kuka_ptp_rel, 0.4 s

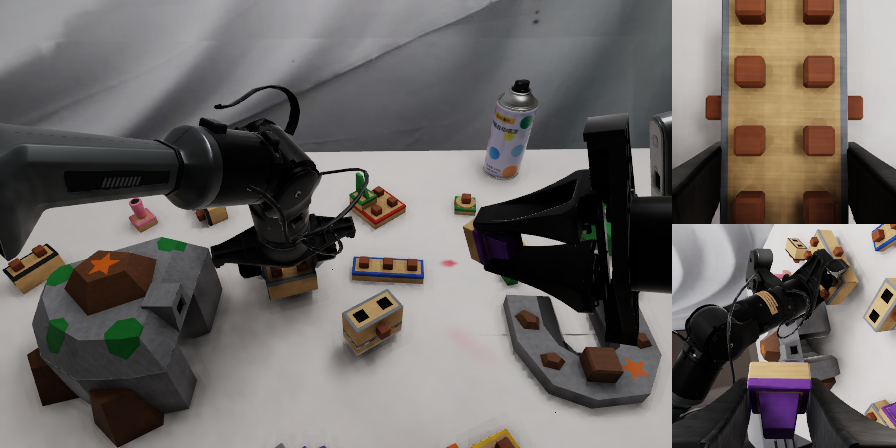R joints 0 64 -32 82 54 -19, 256 -122 239, 45 81 -37, -20 -31 -93, 31. L joints -37 127 -89 21 47 -64, 416 70 45, 36 10 -93, 26 -97 0, 63. Camera 27 -15 471, 73 4 -68, 0 -100 -5

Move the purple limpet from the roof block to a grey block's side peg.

R: GRIP(19.4)
L: PTP_REL {A1 -0.07, A2 0.85, A3 1.13, A4 0.71, A5 -1.83, A6 -1.07}
L: GRIP(51.9)
